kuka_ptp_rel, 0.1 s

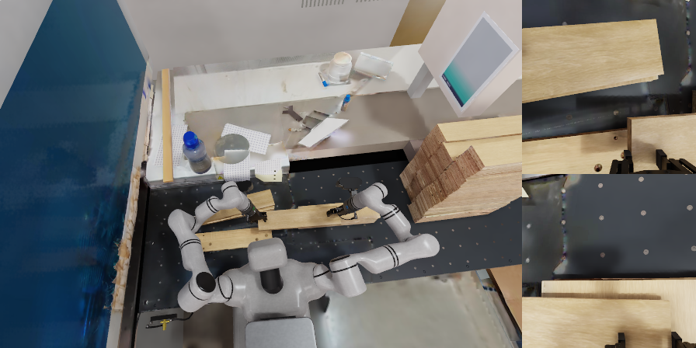R joints 15 49 -91 -105 -84 -88 209, 286 -326 126, 14 18 -97, -1 -98 -19, 52. L joints -70 -92 107 93 100 100 -251, 297 14 123, -1 -29 -96, -3 -96 29, 33. Camera -109 29 1288, 49 -3 -87, -11 -99 -2

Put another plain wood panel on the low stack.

R: PTP_REL {A1 -1.06, A2 -0.25, A3 0.66, A4 3.18, A5 0.34, A6 -0.37, A7 -3.94}
R: GRIP(49.7)
L: PTP_REL {A1 -2.26, A2 -2.33, A3 -0.30, A4 -2.76, A5 1.65, A6 -0.03, A7 -0.05}
L: GRIP(31.0)
